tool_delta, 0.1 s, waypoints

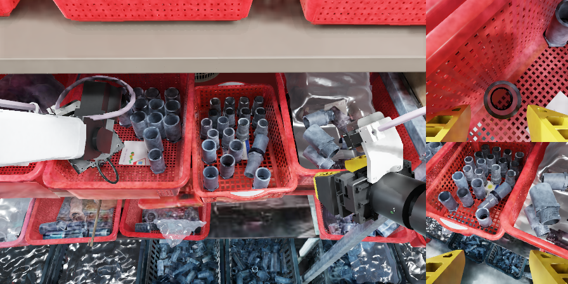R 193 403 232, -34 63 70, 91 2 42, 50. L -268 546 371, -43 78 46, 73 1 68, 45. Camera 617, 0 81 58, 100 0 0

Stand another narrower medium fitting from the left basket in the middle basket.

R501499500499500499499 L500503514501501501499
